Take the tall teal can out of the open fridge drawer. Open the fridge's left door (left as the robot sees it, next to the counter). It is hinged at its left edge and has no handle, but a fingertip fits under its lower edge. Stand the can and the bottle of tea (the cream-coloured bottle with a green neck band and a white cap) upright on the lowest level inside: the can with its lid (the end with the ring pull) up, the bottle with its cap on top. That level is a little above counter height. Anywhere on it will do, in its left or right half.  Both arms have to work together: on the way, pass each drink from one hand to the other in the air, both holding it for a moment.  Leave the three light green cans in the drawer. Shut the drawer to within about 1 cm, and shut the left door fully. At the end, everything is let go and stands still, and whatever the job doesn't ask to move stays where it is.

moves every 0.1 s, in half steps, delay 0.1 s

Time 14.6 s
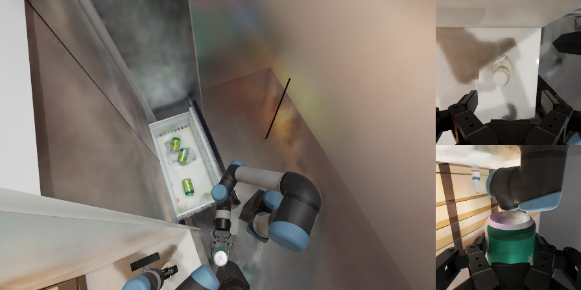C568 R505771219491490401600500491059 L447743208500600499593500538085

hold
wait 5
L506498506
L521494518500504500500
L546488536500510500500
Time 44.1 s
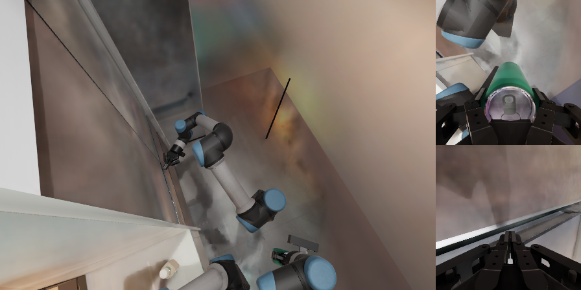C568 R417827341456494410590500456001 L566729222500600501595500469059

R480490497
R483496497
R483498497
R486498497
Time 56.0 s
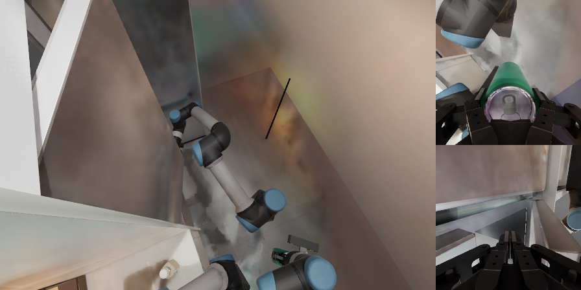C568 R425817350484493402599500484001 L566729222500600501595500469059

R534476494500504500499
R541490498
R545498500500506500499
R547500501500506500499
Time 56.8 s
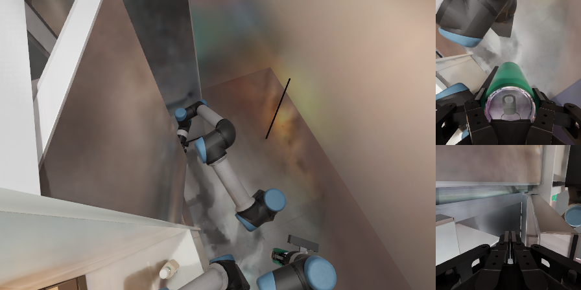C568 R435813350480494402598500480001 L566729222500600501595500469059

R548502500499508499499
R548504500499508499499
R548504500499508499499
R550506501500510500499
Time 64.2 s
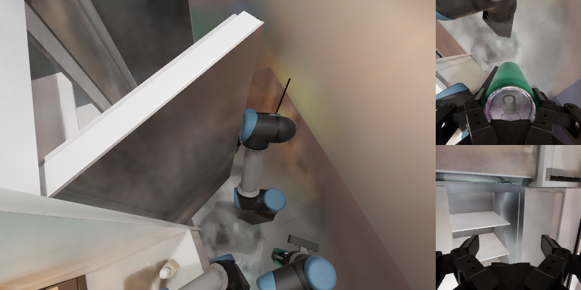C568 R505801360430498428572503430085 L566729222500600501595500469059

R533476746524526496500
R541468763527528496500
R534472705520522497500
R541464712523524497500
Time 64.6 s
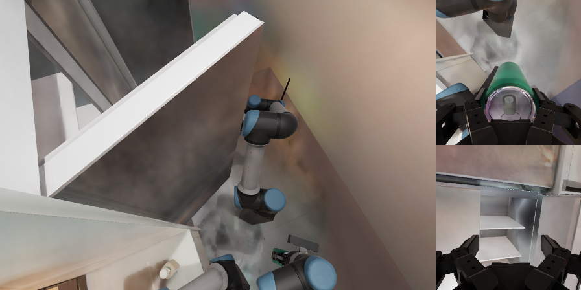C568 R508799388424505436564509424085 L566729222500600501595500469059

R550454720524526498500
R561440743528530497500
R551450693523524497500
R559440699524526498500
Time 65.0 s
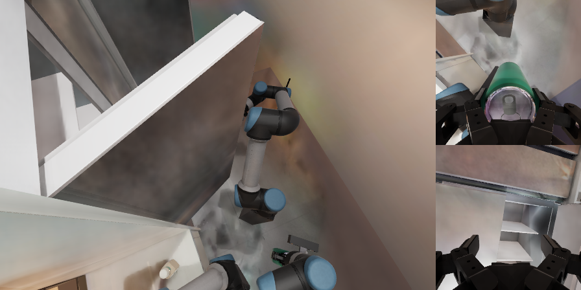C568 R514794415417512445556517419085 L566729222500600501595500469059

R569430700525526497500
R579418713528530497500
R591404719531532497500
R596396710533532498500
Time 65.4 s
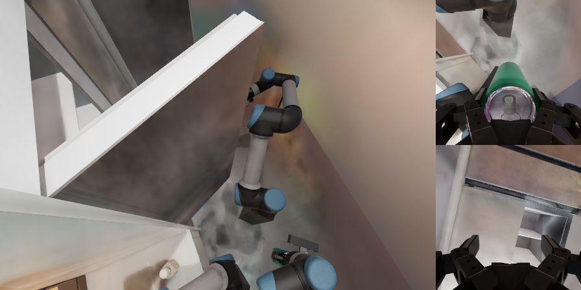C568 R522786439412519456548525416085 L566729222500600501595500469059

R600392694533532498500
R600390675531532500500
R596392653530530498500
R590396631528528500500
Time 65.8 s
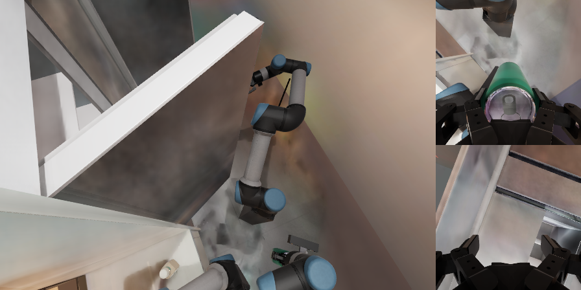C568 R534774464408525471537536414085 L566729222500600501595500469059

R584402611527526498500
R577410590524524498500
R567420572521520498500
R556432555517516500500
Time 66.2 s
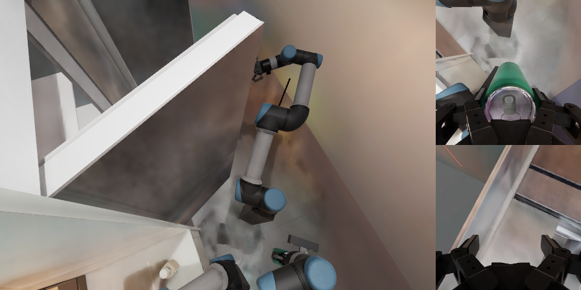C568 R544762478405528484528546416085 L566729222500600501595500469059

R544446541514514500500
R531460528510510501500
R519476518507506501500
R510486510
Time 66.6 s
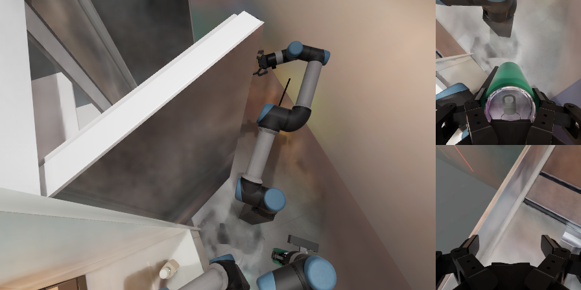C568 R550755484405529492523551417085 L566729222500600501595500469059

R506492506
R503496503
hold
hold
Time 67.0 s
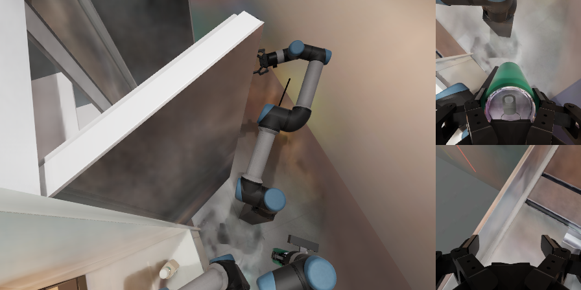C568 R551754485404529493522553418085 L566729222500600501595500469059

hold
hold
hold
R503502511506500497500
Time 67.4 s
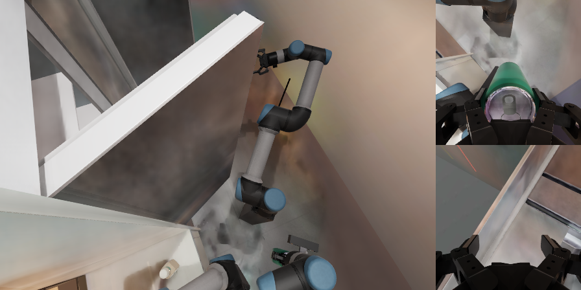C568 R551754485404529493522553418085 L566729222500600501595500469059

R506502523514500494500
R512504534520500491500
R513504541524500490500
R512504537523500491500
R513504538524500490500
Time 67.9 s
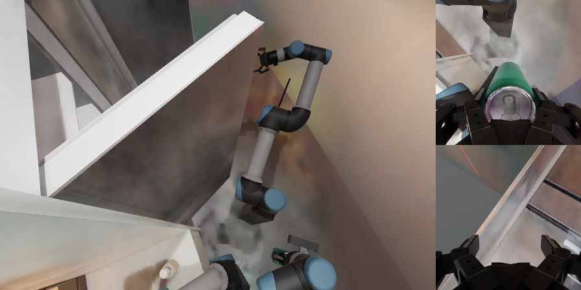C568 R553754489405532496523559422085 L566729222500600501595500469059

R514502540525500491500
R514502542528500491500
R514500542528500491500
R514500545531500488500
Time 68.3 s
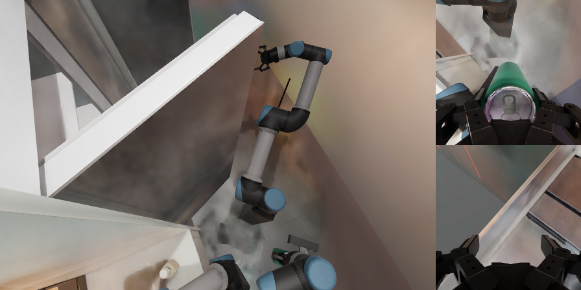C568 R554754493406535500525565428085 L566729222500600501595500469059

R516498547532498487500
R516496547532498487500
R514496540528498488500
R514496540530498490500
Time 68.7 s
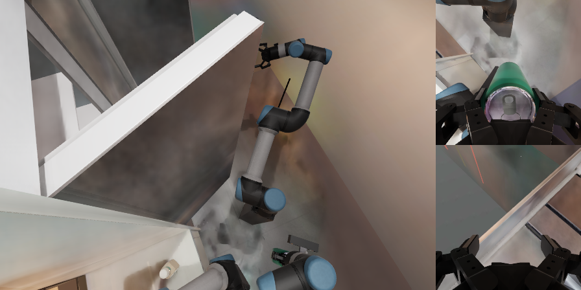C568 R556754498408539505528573437085 L566729222500600501595500469059

R514494540531498488500
R514490542532498487500
R512492537528498488500
R512490537528500488500
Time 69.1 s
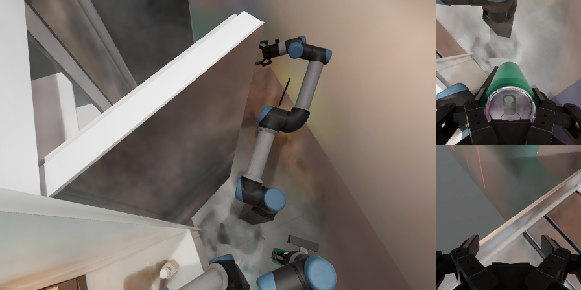C568 R558754503410543510532579447085 L566729222500600501595500469059

R512490534527500490500
R512488534527500490500
R510488532527500490500
R507490527523500491500
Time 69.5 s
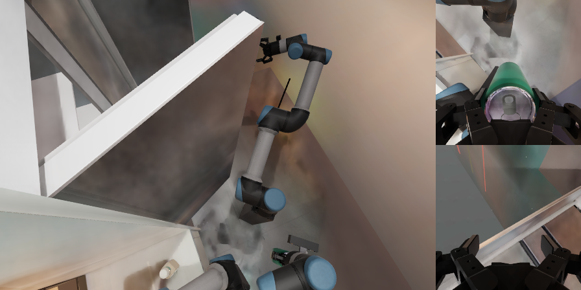C568 R559752507412545515535583456085 L566729222500600501595500469059

R512484534531500488500
R514476542540500486500
R516468547548500483500
R516462549554500480500
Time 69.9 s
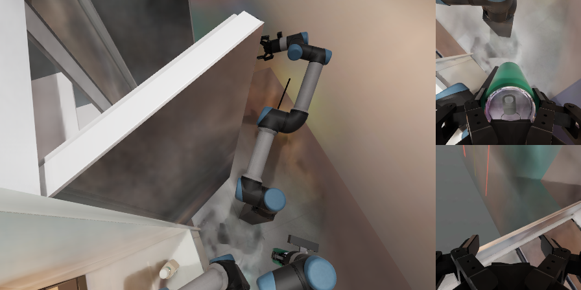C568 R561750512414547522540586469085 L566729222500600501595500469059

R512470537544500484500
R507478524531500488500
R504488513518500493500
R501494507508500497500
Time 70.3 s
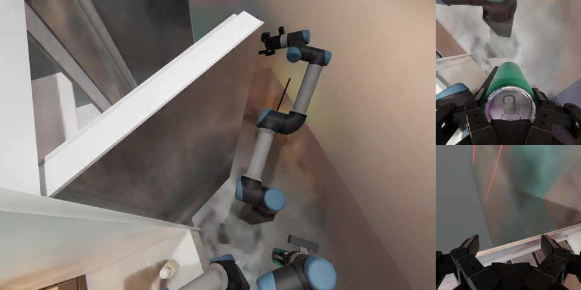C568 R562747516417548529545588483085 L566729222500600501595500469059

R500498503
hold
hold
hold
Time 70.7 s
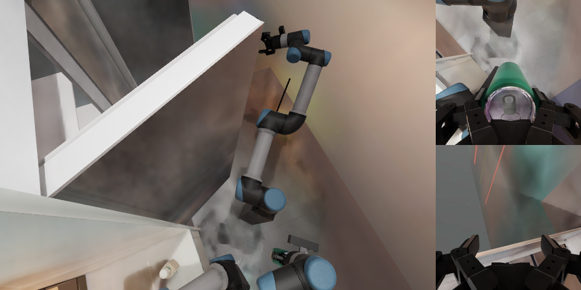C568 R563746516418548531545588485085 L566729222500600501595500469059

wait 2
R499498501
R497492506506500503500
R493484513511500508500
R489470517521498513500
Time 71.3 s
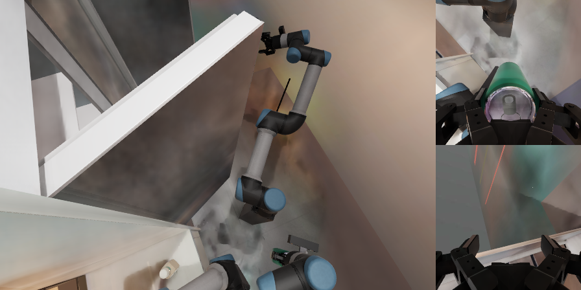C568 R562746517417547531545588486085 L566729222500600501595500469059

R483460523528498520500
R480446523537496525500
R479434519545496531500
R477422509553492535500
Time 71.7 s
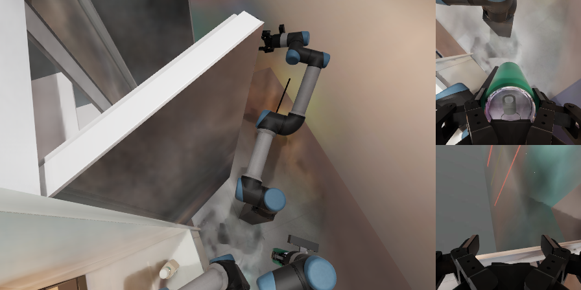C568 R560742519414537535539592496085 L566729222500600501595500469059

R477412492560490539500
R474406469565486542500
R474400441571480545500
R477400407577474548500
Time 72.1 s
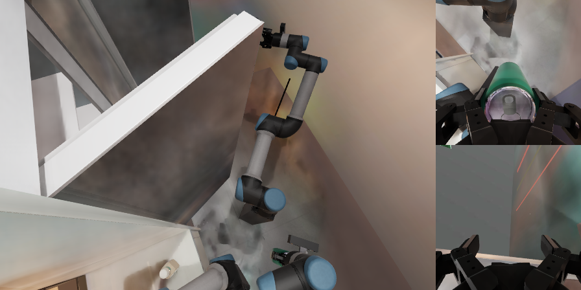C568 R557732520408514538523595520085 L566729222500600501595500469059

R479404370580468548500
R483414332582462548500
R486430292585456548500
R491450255585450545500
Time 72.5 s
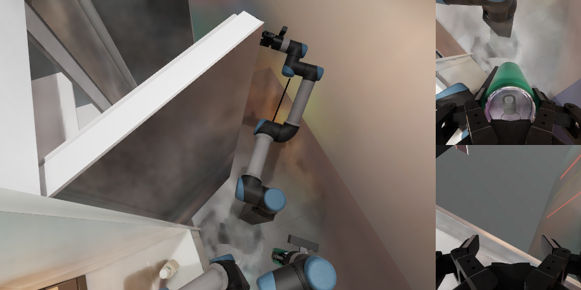C568 R554720506405485526500586551085 L566729222500600501595500469059

R498474223587446543500
R501490277565456531500
R508510258564452529500
R517532238564448526500
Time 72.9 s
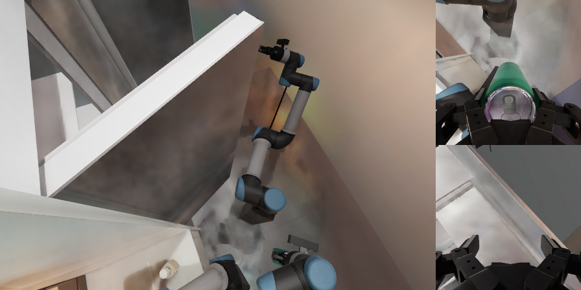C568 R553715477407463497474562574085 L566729222500600501595500469059

R514532289551458519500
R522552261555452518500
R528574241557448517500
R524564291545458511500
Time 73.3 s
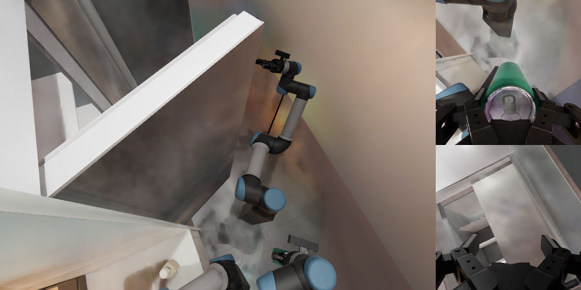C568 R555718449414459470453540579085 L566729222500600501595500469059

R532584268550450510500
R539604255551446508500
R533586305541456507500
R541604290544452504500
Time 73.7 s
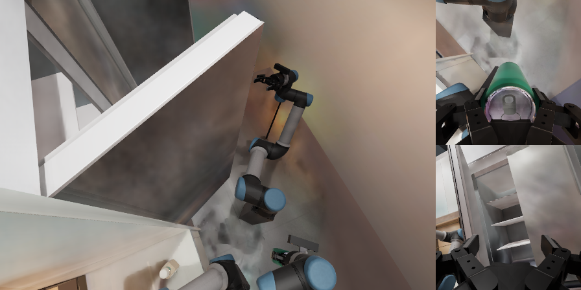C568 R558728421425464445436521574085 L566729222500600501595500469059

R548616286544448501500
R555632276547444498500
R547608324537456500500
R548610331537454497500
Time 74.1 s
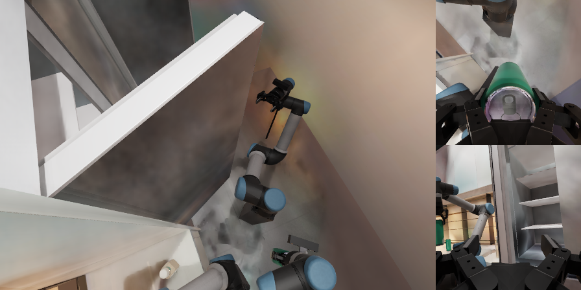C568 R564743392441477422420506559085 L566729222500600501595500469059

R548610343532456496500
R553610347532456493500
R551608357530458493500
R547596378527464493500
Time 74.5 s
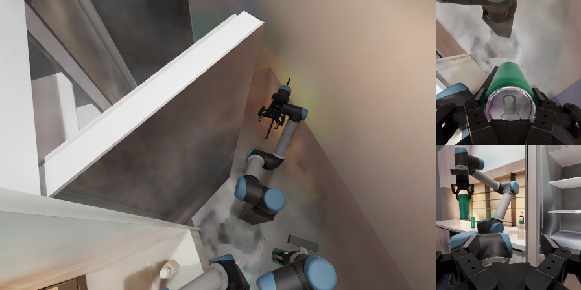C568 R569754376454488412411501546085 L566729222500600501595500469059

R540578402523470494500
R529556431517478494500
R518536456511486497500
R511520474506492497500
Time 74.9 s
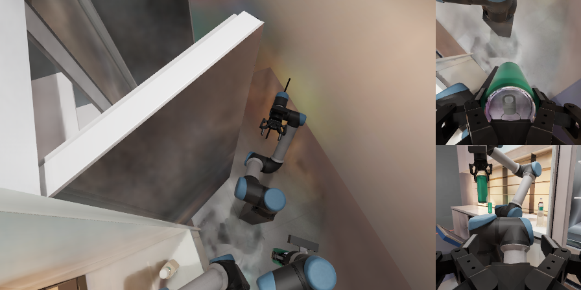C568 R574764364466498406406500534085 L566729222500600501595500469059

R506510486
R501504493
R501502496
hold
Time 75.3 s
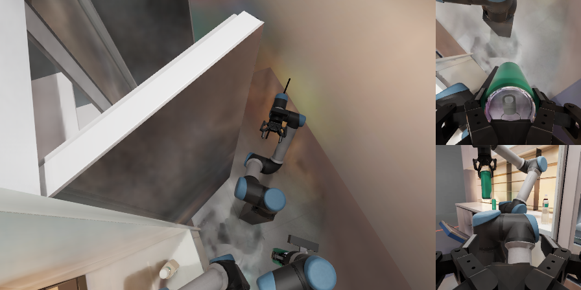C568 R575766361469500405405500531085 L566729222500600501595500469059

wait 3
L506496506
L519488521
L539476546
L566464582
L589456624
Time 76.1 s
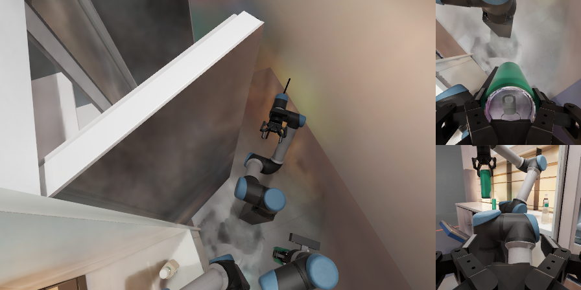C568 R575766361469500405405500531085 L568728225500600501595500469059

L609456669
L617464717
L592476683
L586494720
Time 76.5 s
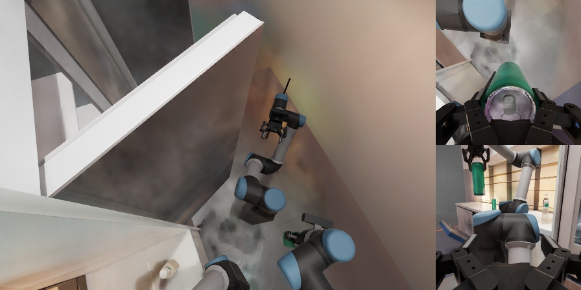C568 R575766361469500405405500531085 L580723242500600500595500469059

L574516758
L554518713
L540540756
L518566790
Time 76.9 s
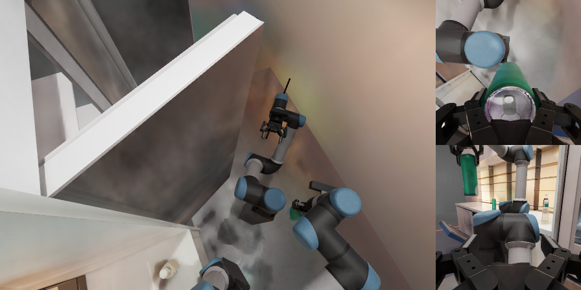C568 R575766361469500405405500531085 L589723269500600500595500469059

L507560738
L483584767
L480566697
L458590725
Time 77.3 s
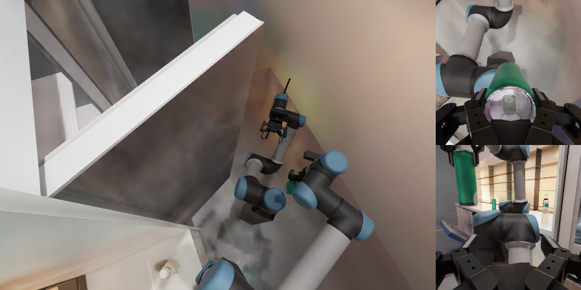C568 R575766361469500405405500531085 L591731299500600500595500469059

L435610742
L441592697
L422606704
L414608690
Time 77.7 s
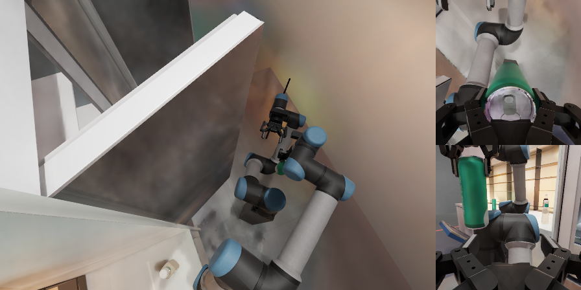C568 R575766361469500405405500531085 L585742325500600500595500469059

L412604672
L425588636
L445562592
L466538557
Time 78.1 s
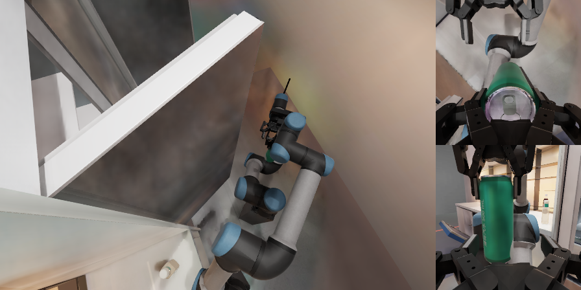C568 R576766361469500405405500531085 L575753346500600500595500469059

L483520531
L492510517
L496504510
L497502506
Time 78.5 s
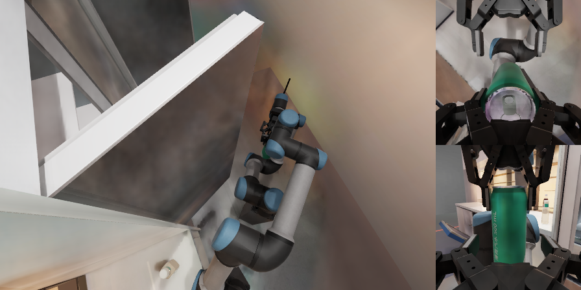C568 R575766361469500405405500531085 L572757350500600500595500469059

L499500504
hold
hold
hold
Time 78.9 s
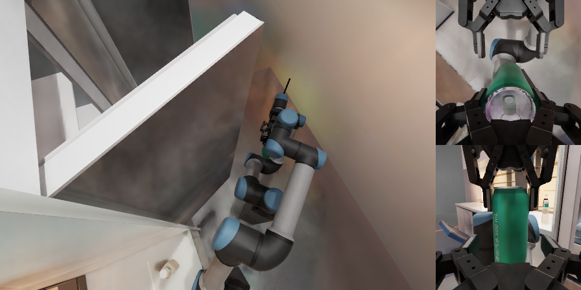C568 R575766361469500405405500531085 L572757351500600501595500469059

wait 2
R494500489
R491502477
R487502468
R484502459
R487504462
R486504460
